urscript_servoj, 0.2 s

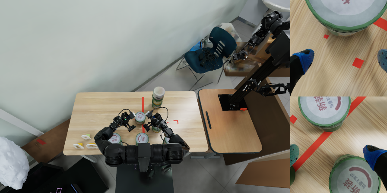R joints 18 27 -39 93 30 8 -54, 322 -54 127, 44 39 -81, 68 -73 2, 93. L joints -39 -33 66 61 -39 -30 24, 341 87 64, 28 -50 -82, -88 -48 -1, 95. Camera -153 18 1322, 51 -3 -86, -3 -100 2
servoj([0.3154, 0.4779, -0.6769, 1.6273, 0.5318, 0.1399, -0.9349]) # right
rq_move(3) # right
servoj([-0.6819, -0.5710, 1.1596, 1.0602, -0.6720, -0.5263, 0.4238]) # left
rq_move(0) # left

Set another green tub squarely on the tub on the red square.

servoj([0.2782, 0.3965, -0.7064, 1.5650, 0.4569, 0.0752, -0.8133]) # right
rq_move(0) # right
servoj([-0.6767, -0.5872, 1.1537, 1.0884, -0.6854, -0.5155, 0.4401]) # left
